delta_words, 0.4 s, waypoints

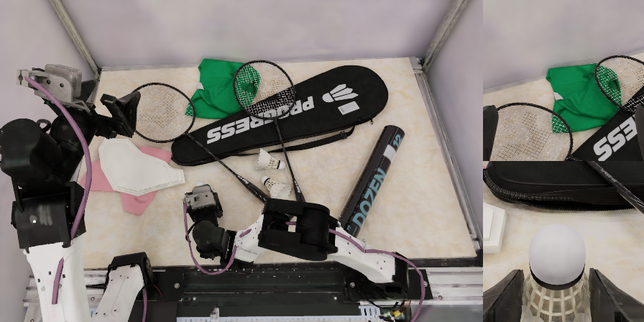R -146 903 406, -21 3 98, 98 -3 21, 37. L -251 482 414, 29 -8 96, 96 3 -28, 86. Camera 953, -3 88 48, 100 4 0

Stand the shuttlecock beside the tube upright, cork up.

R left 2 up 3 tipaway 0 close 5 L right 0 tipaway 0 open 1
